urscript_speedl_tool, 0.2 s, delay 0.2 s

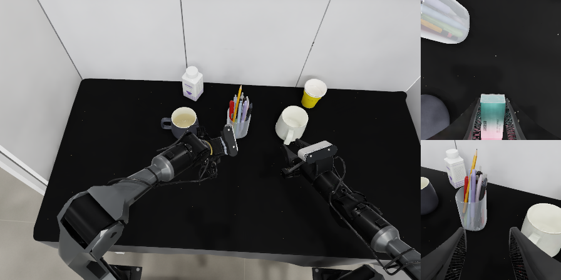R 220 706 366, -38 33 87, 92 3 39, 37. L 14 800 390, 24 89 39, 27 33 -91, 20. Camera 900, 1 88 48, 100 -1 0

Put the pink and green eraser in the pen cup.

speedl(in_tool([0.002, -0.001, -0.003, 0.00, 0.00, 0.00]), a=5) # right
rq_move(158) # right
speedl(in_tool([0.078, -0.068, 0.002, 0.21, 0.48, -0.46]), a=5) # left
rq_move(255) # left
